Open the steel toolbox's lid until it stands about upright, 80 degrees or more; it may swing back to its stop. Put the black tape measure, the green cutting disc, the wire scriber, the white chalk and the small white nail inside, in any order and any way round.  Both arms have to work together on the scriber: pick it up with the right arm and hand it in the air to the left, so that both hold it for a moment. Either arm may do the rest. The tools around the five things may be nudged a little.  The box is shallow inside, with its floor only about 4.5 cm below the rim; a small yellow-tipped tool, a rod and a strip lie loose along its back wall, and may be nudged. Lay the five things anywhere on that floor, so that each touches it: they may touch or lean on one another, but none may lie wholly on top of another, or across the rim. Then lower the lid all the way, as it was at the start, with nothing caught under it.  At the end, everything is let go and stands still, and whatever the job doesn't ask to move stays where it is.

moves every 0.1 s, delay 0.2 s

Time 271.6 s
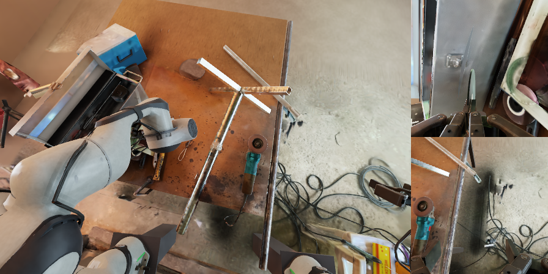C571 R624633260502587550599504488088e592589112 L411690318417556509556583501003e424574234

L494445491496472498497
L483459491496472497497
L475470492496472497497
L469483494496473497497
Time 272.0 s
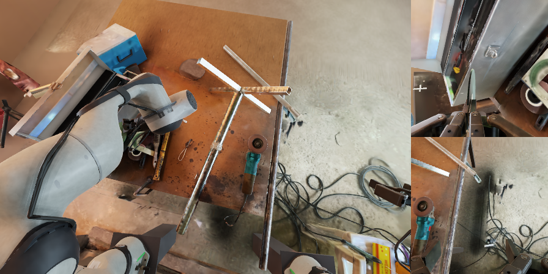C571 R624633260502587550599504488088e592589112 L409671317417554489552583519003e424573233

L466492495496474497497
L466500496497476497497
L467503496497477497497
L469503496498478497497
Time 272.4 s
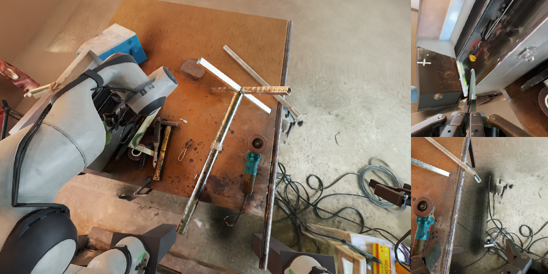C571 R624633260502587550599504488088e592589112 L396664316422555470546583532003e420574236

L470502496498478497497
L470500496498478496497
L470500497499478496497
L470500498499478496497
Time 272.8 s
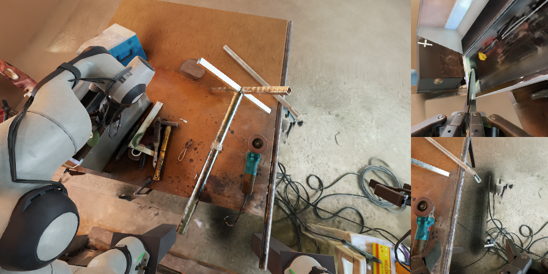C571 R624633260502587550599504488088e592589112 L381665316429555456538583541003e416577241

L470500499499479496497
L474504499499478496497e489526527
L477509500499478496497e489530529
L486520501499483496497
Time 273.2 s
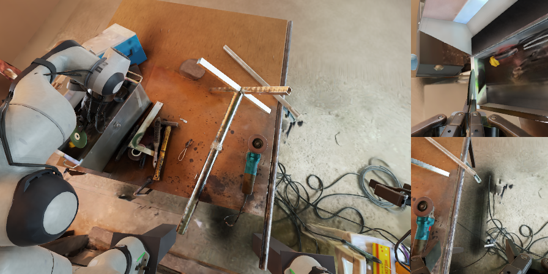C571 R624633260502587550599504488088e592589112 L367665315438556444530582549003e411581246

L496528503498489496497
L506528503498494496497
L512527504498496496497
L514524506499498496497
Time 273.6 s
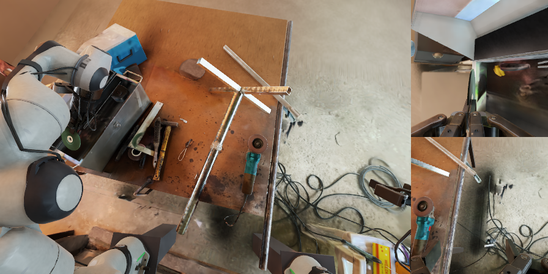C571 R624633260502587550599504488088e592589112 L357670314447556436522582553003e408587251

L515520506500498495497
L514517505500498495497
L514514504500498495497
L514513504500498495497
